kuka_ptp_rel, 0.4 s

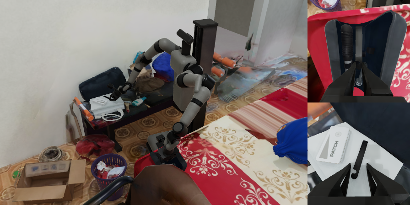R joints -34 44 -79 -48 113 -19 16, 421 -498 74, 56 -46 -69, -64 -77 0, 42. L joints 14 121 -7 -97 31 -22 -61, 313 504 262, -10 -21 -97, -99 -10 12, 16. Camera 763 1490 1386, -29 -77 -56, -94 35 0

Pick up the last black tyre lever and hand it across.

R: PTP_REL {A1 -1.23, A2 -1.55, A3 -3.14, A4 2.00, A5 3.15, A6 -0.96, A7 -0.81}
R: GRIP(0.0)
L: PTP_REL {A1 0.68, A2 -0.36, A3 0.88, A4 0.39, A5 0.12, A6 0.28, A7 -0.58}
L: GRIP(31.7)
